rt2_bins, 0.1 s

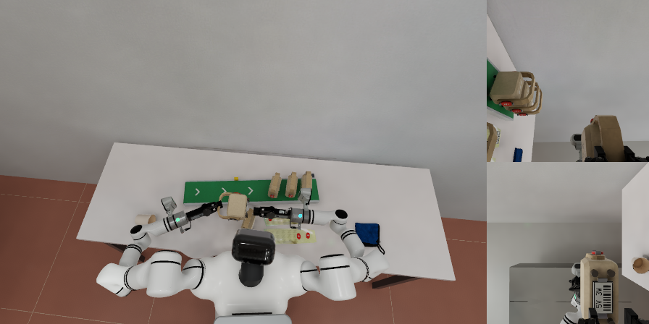R 266 -25 303, 9 100 -1, 0 -1 -100, 35. L 292 127 306, 39 -92 0, 0 -1 100, 22. Camera -120 2 1398, 49 2 -87, 1 -100 -2

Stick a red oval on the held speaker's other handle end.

0 126 126 128 128 128 128 111 127 128 128 128 128 128 255
